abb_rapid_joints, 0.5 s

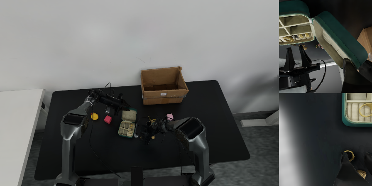R joints 32 117 -50 61 18 -102, 274 -50 26, 9 39 -92, 97 -23 0, 32. L joints -10 137 -98 -60 64 -51, 430 35 110, -6 -78 -62, 96 -21 18, 18. Camera -80 -5 1050, 55 -4 -83, -5 -100 1
T_ROB_R: MoveAbsJ [32.4,117.1,-50.2,60.8,18.0,-102.0], vmax, fine, tool0;
T_ROB_R: g_MoveTo 32.4;
T_ROB_L: MoveAbsJ [-9.6,136.9,-97.5,-59.9,63.8,-51.3], vmax, fine, tool0;
T_ROB_L: g_MoveTo 17.9;

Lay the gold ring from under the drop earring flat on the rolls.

T_ROB_R: MoveAbsJ [33.6,118.3,-48.4,70.8,15.4,-111.1], vmax, fine, tool0;
T_ROB_R: g_MoveTo 33.0;
T_ROB_L: g_MoveTo 16.4;
